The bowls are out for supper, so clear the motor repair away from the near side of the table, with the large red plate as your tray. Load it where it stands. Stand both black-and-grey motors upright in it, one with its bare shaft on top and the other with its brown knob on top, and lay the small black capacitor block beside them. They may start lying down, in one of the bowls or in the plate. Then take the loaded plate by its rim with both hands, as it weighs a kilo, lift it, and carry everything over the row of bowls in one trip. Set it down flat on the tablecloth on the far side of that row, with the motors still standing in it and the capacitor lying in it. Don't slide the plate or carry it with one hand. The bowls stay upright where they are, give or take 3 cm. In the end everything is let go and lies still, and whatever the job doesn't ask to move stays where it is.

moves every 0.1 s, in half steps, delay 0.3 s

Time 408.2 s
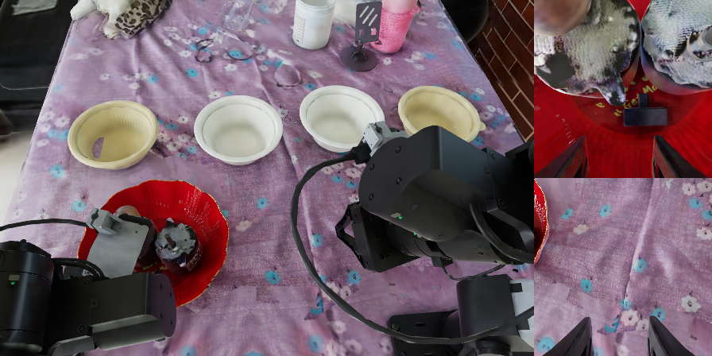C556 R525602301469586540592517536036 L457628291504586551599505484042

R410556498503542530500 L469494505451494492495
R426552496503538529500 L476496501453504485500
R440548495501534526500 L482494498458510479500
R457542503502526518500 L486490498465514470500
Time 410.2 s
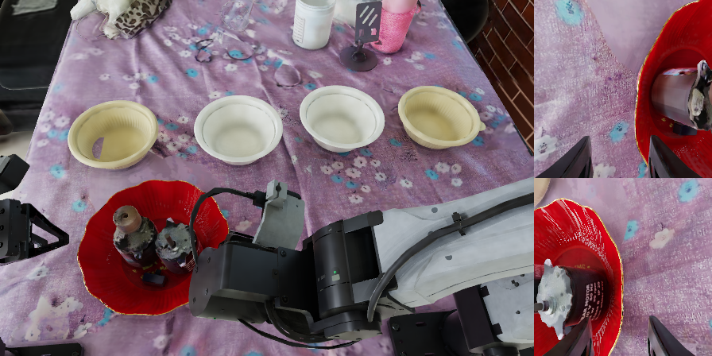C556 R491621301460575553588548499036 L431620302542585531589455505037

R504504502 L514490504505504491500
R502504502 L514490504505506491500
R500504500 L513490506505504491500
L511490505505504491500
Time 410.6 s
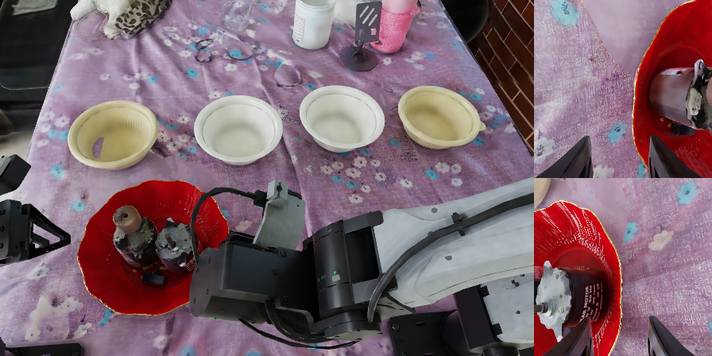C556 R491621301460574554588548499036 L431620302542585532589454504037

L511490505507504493500
L511490505507504493500
L511490505505504493500
L512492503505504491500
L511490505505504491500
L511490505505504493500
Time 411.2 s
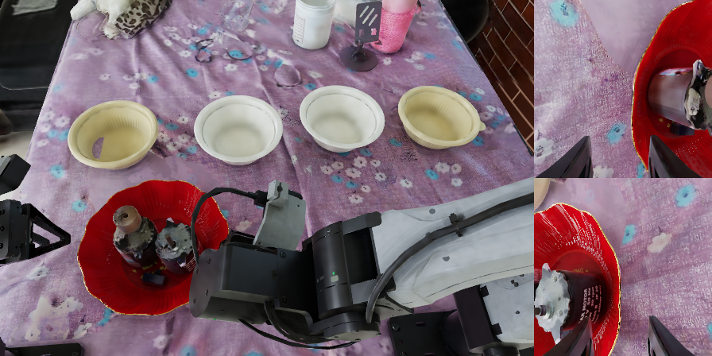C556 R491621301461574555588548499036 L431620302543585532589454504037

L511492505505504493500
L511492505505504493500
L512490503505504493500
L512492503505504493500
L512492503505504493500
L512492503505504493500
L512492503505504493500
L512492503505504493500
L512492503503504492500
L512492503503504492500
L512494503503504492500
L510494503503504492500
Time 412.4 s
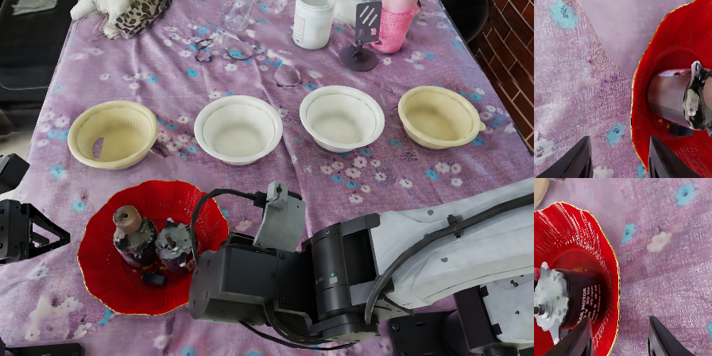C556 R491622301461574555588547499036 L431620302543584533589454503037

R490518515 L519510508503504492500
R481534526 L527524511503504494500
R484542530 L530530505499502494500
R493540529499498492500 L526528501495500493500
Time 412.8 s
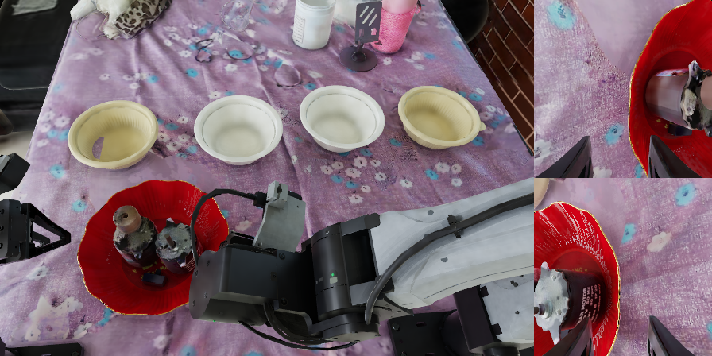C556 R491622301460573555588548499036 L431620303543584534588453503037

R491532525499496494500 L520524504494498495500
R492526519499496494500 L516522504496498496500
R494522517499496494500 L514520504494498497500
R494518515497496494500 L512518501494498497500
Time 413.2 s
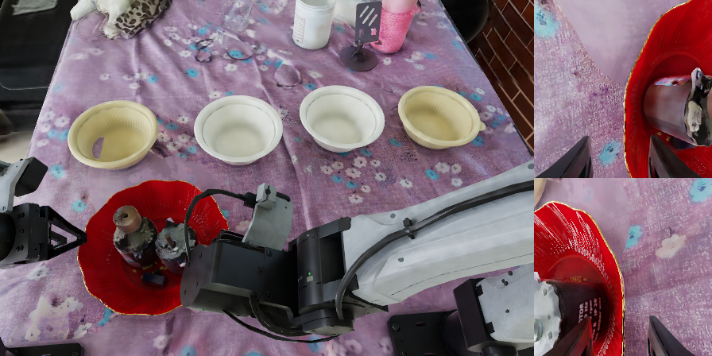C556 R487627305460572556587550498036 L435624305545582535588452499037

R494514513496496496500 L512516503
R497510510 L512516501
R495504506 L512516501
R497502506 L510514501
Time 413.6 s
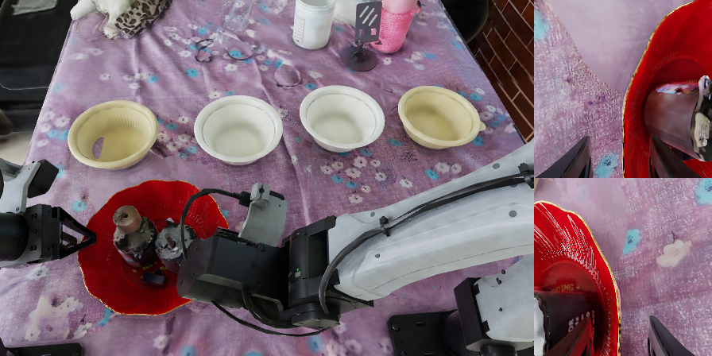C556 R486631307461573556588548498036 L437627306546582535587451499037

R499502506 L508512501
R499502506 L506508501
R499502506 L506504499
R499502506 L504502498
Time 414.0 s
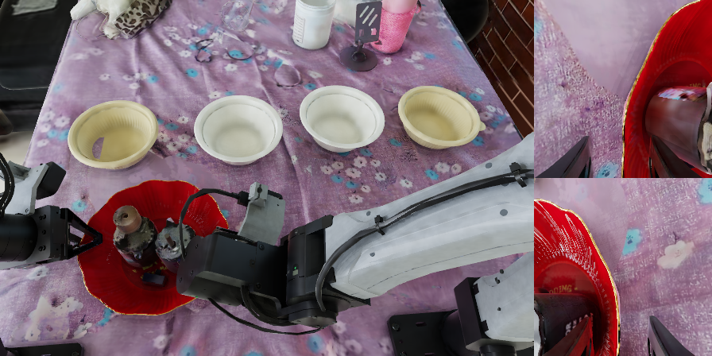C556 R486631307461573556588548499036 L438629307546582535587451500037

R499502506 L504502498
L504502498
L504502498
L504502498
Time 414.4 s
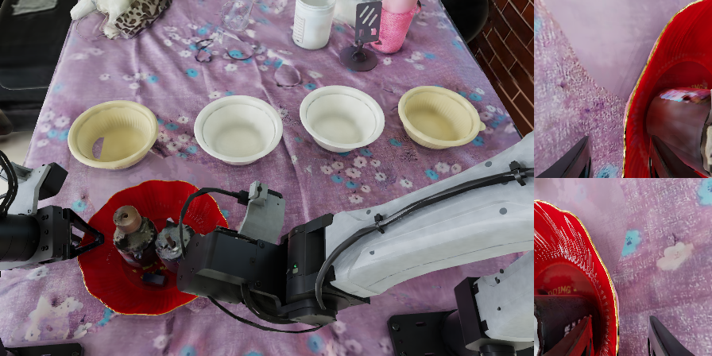C556 R486631308461574555588547499036 L438630307546582534587451501037

L504502500
hold
hold
hold
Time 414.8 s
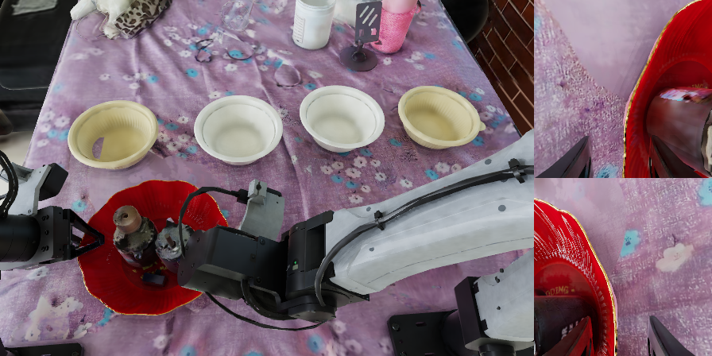C556 R486632308461574554588547499036 L438630307546582534587451501037

hold
hold
hold
hold
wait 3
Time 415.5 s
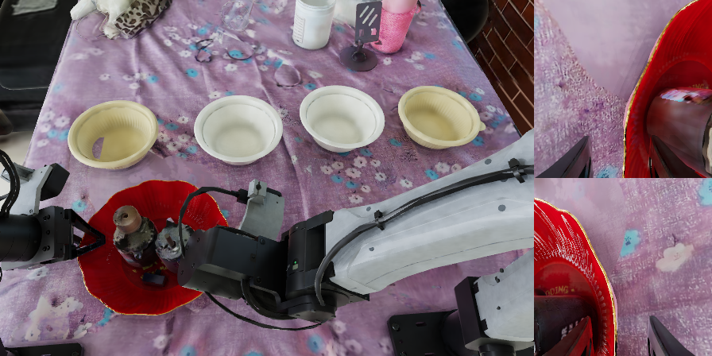C556 R486632308461574554588547499036 L439630307546582534587451501037

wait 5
R498498500502500500464 L502498500500500500463
R498498500502500500464 L500498500500500500463
R498498500502500500488 L500498500500500500486
R504504498 L492502501
R504504498 L492502501
R504504498 L492502501
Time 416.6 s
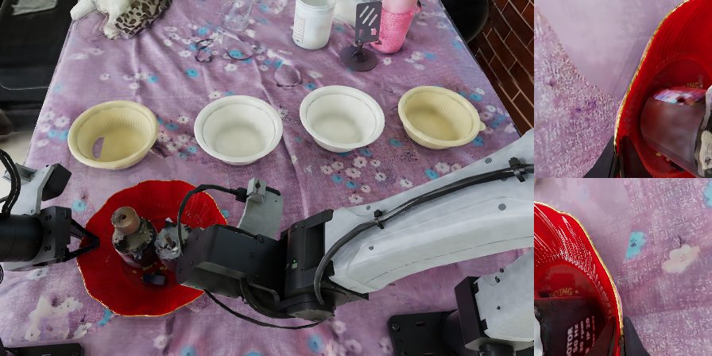C556 R485631308460574554588548499004 L440630306548581533586449501004

R500480498502500500497 L493480505504498504497
R494458499502500502497 L493460509506498505497
R490426499501500506497 L492436513507498505497
R487396507507502511497 L493408525516500504497
R487364525513504514497 L495376542520502504497
R490346535515504512497 L494358552522502504497
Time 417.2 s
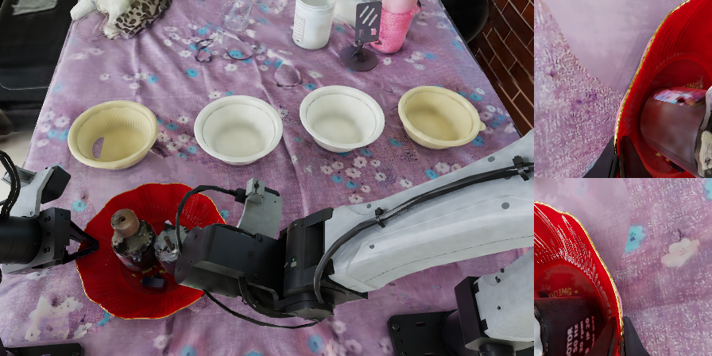C556 R485631307460576551588547498004 L440630304548583530586449504004

R492350568517502512497 L495362582524500505497
R493364596517500512497 L498378606522500504497
R494398604513498512497 L499410613520498504497
R495422600513498512497 L500436607518498504497
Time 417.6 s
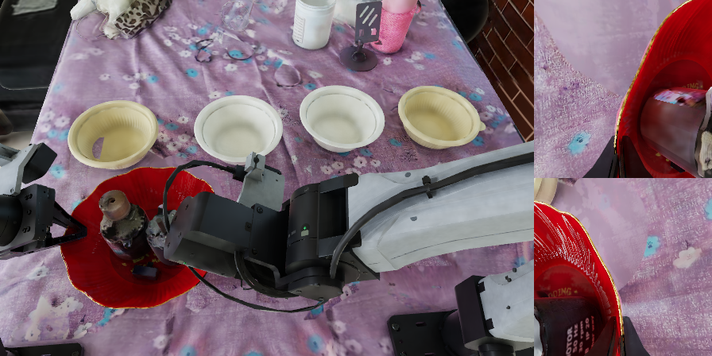C556 R485617308461577550588547497004 L440616306548583529586449505004

R495436594511496511497 L499452599516496504497
R493442594511496511497 L497456598516496504497
R491444598513494510497 L495458600518494504497
R489444597513494510497 L495458598518494504497
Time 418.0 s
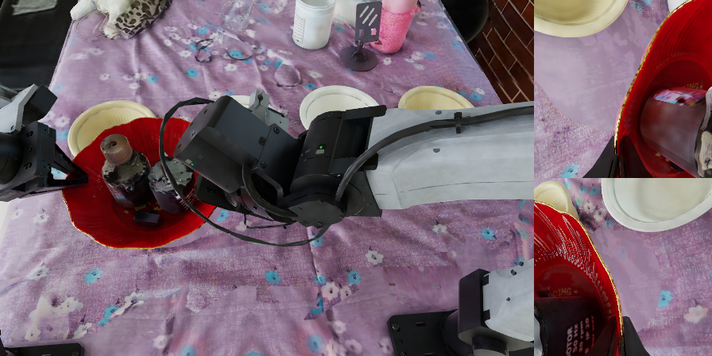C556 R486608323460576552588547498004 L440607321548583530586449504004

R489444599513494510497 L495458598515494506497
R490444602513494510497 L494456602517494506497
R490442602515494510497 L494456602517494506497
R490442602515494510497 L497456600518494504497
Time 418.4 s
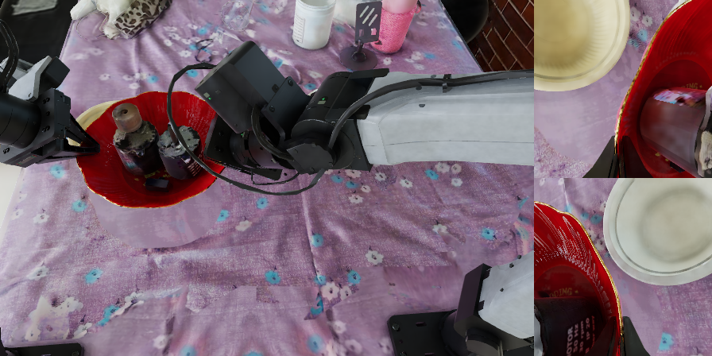C556 R486608337459576551588548500004 L441607334547582531585448506004

R490440602515494510497 L497454600518494504497
R490440602515494508497 L497454600518494504497
R492438604517494508497 L496452602519494506497
R492438606517494508497 L498450602519494506497
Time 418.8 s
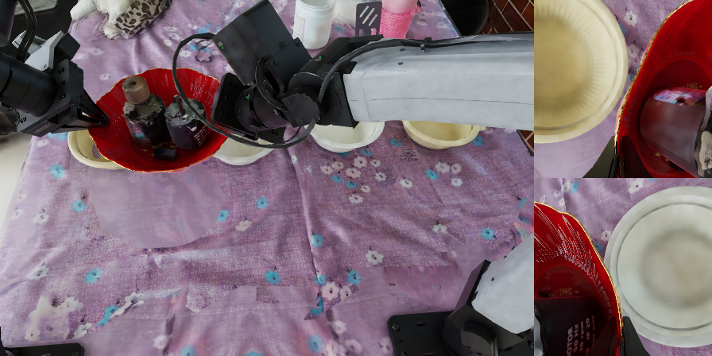C556 R487608351457576549588548502004 L442607346547582532585449509004

R494438604517494508497 L499452600517494506497
R494438604515494508497 L499452600518494504497
R494438602515494508497 L501452599518494504497
R495438600515492508497 L501450597516494504497
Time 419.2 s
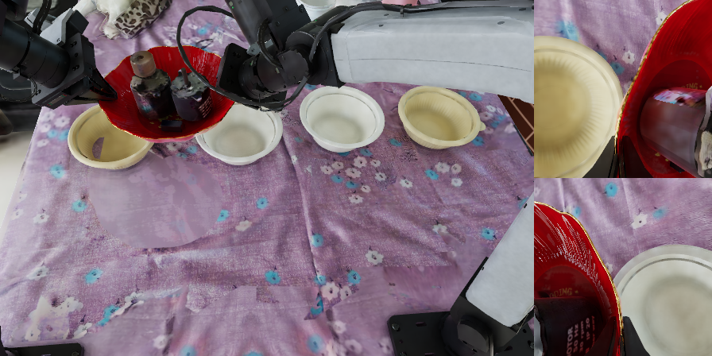C556 R486607366456575548587548505004 L442606360545582534585449511004

R495440600515494508497 L501452599515494506497
R495442600515494508497 L501456599515494506497
R495446598515494508497 L499458597518494504497
R495456596515494508497 L499468595516494504497
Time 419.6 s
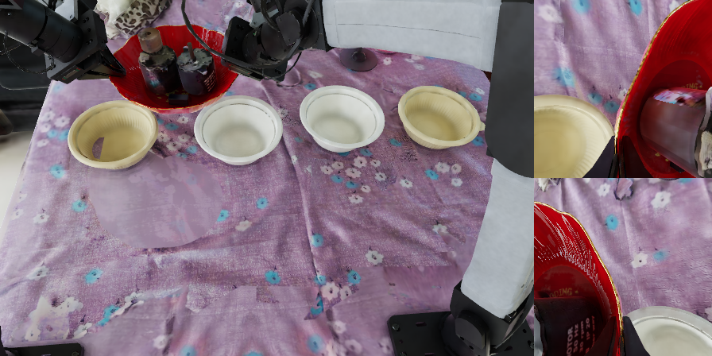C556 R487607381454575547587548508004 L442606373544582536585449513004

R495464594515494508497 L499476593515494506497
R495468592515494508497 L500480591515496506497
R496474588513496508497 L500486589515496506497
R494476584515496508497 L500488587516496504497
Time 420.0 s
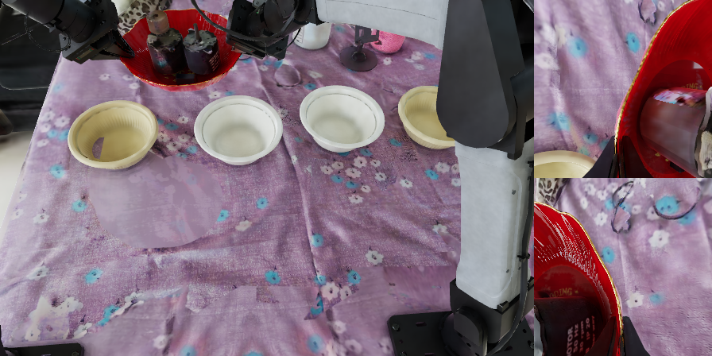C556 R487609395453575547587548511004 L443608387543582538584448515004

R496472574515496508497 L499484576515498506497
R495468564515498508497 L498480566515498506497
R494460554515498508497 L497474558516498504497
R494454550515498506497 L498468552518498504497
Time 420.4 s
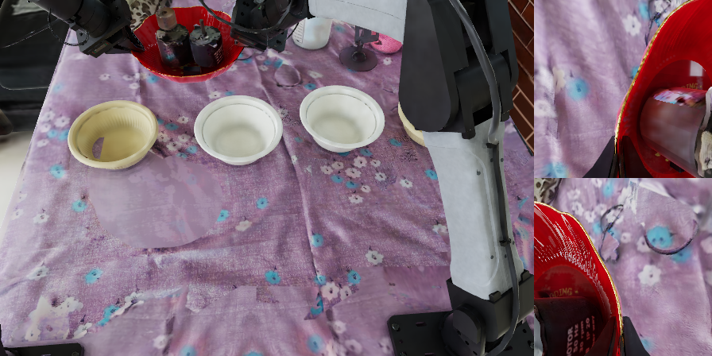C556 R487616408452575545587548512004 L443615399542582538584449517004

R495450544515498506497 L497464546518498504497
R494444534515498508497 L498456538518498504497
R494442532517500508497 L498454538517500506497
R494440532517500508497 L498454538518500504497
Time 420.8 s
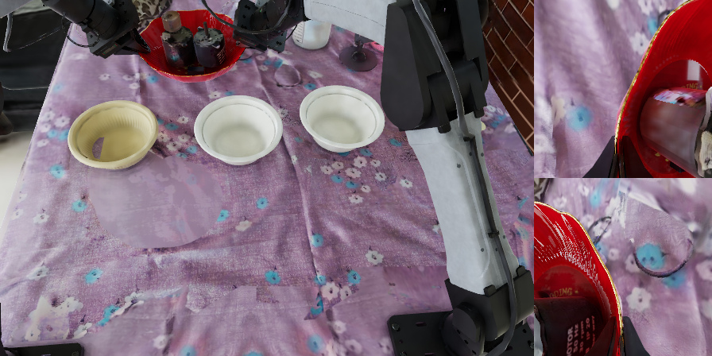C556 R488621414452575545587548512004 L443620404542582538584449518004

R494442534517500508497 L495454540518500504497
R490444533517498508497 L494458538518500504497
R490446533515498508497 L494458538518500504497
R490444531515498508497 L494456536518500504497
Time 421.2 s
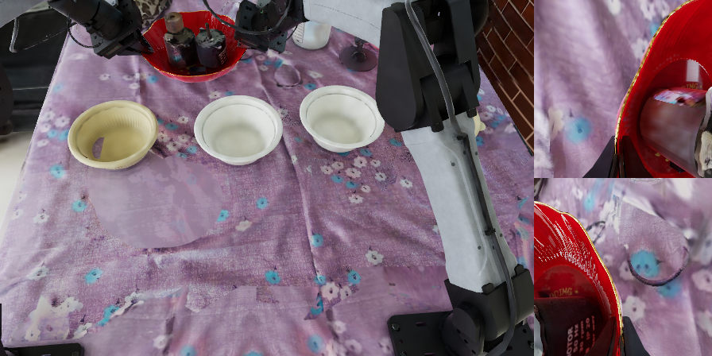C556 R488623416452575545587548512004 L444622407542582538584449518004

R491438525515500506497 L494452532517500506497
R492434519515500508497 L493448527517500506497
R492430517515500508497 L493444525518500504497
R492430517515500508497 L493444523518500504497
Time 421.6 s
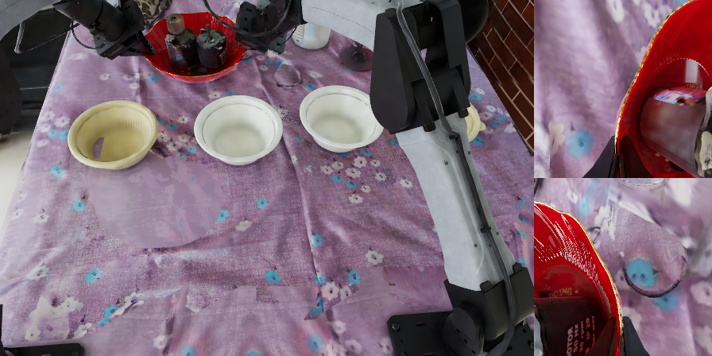C556 R488625418451575544587548513004 L444624409542582538584449518004

R492430517515500508497 L495444524518500504497
R492430517515500508497 L493444523518500504497
R492430517515500508497 L493444523518500504497
R492430517515500508497 L495444524518500504497
R492432517515500506497 L495444524518500504497
R492434517515500508497 L493444523518500504497
R490440515513500508497 L494448521515500506497
R491444511511500507497 L492450519513500506497
R491444511511500507497 L492452519515500506497
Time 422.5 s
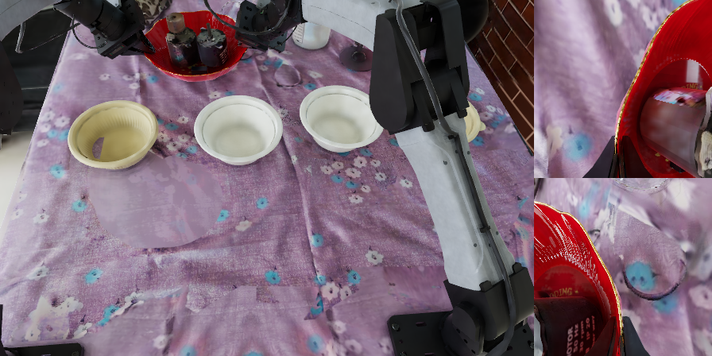C556 R488625419452575545587548513004 L444624409542582539584448518004

R491450509511500507497 L492456517513500506497
R491454507509500507497 L494460513511500505497
R491454507509500507497 L494460515511500505497
R491454507509500507497 L494460515511500505497
